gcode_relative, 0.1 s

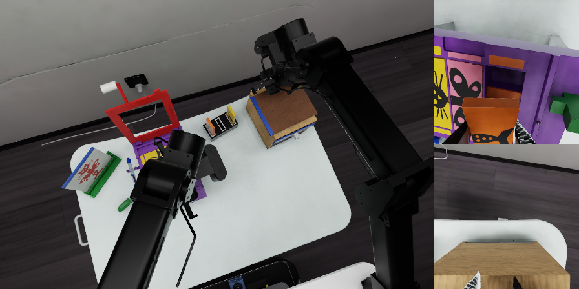R 559 -261 139, 32 3 -95, 9 -100 0, 24. L 401 57 161, 19 6 -98, -98 -7 -20, 34. Camera 303 -3 807, 21 -9 -97, -34 -94 1

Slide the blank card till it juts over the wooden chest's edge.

T1 G91 G1 X0.1 Y-1.0 Z0.0 A0.0 B0.0 C0.0 S23.0
T2 G91 G1 X0.8 Y-1.0 Z-2.5 A0.0 B0.0 C0.0 S21.9
